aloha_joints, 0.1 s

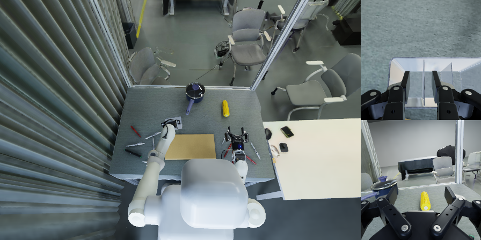R joints -4 -3 -9 -87 78 -9 1, 509 -296 215, 100 -1 5, 0 -99 -12, 88. L joints -49 -4 -28 -37 -61 31 -46, 600 160 98, 56 12 -82, 20 -98 0, 31. Camera 2 47 1259, 47 3 -88, 3 -100 -2
[-0.847, -0.062, -0.482, -0.651, -1.057, 0.548, -0.810, 0.36, -0.071, -0.044, -0.154, -1.510, 1.356, -0.158, 0.020, 1.00]

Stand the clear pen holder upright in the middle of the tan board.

[-0.855, -0.069, -0.476, -0.614, -1.048, 0.525, -0.788, 0.00, -0.071, -0.044, -0.154, -1.510, 1.356, -0.158, 0.020, 1.00]
